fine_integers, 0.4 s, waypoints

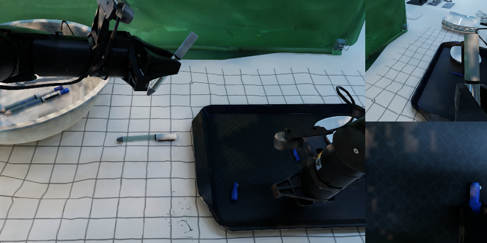R 282 -184 17, 17 3 -98, 17 -98 0, 10. L 412 57 220, 34 -89 -30, -92 -38 8, 13. Camera 9 48 518, 67 -3 -74, -1 -100 3
28205,-18360,1658,-30994,-2722,-2735,1010,41162,5747,22030,17627,-11050,12203,1333

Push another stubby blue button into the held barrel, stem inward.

27991,-18345,5262,-31179,-2975,-2567,0,41169,5750,22051,17627,-11048,12210,0
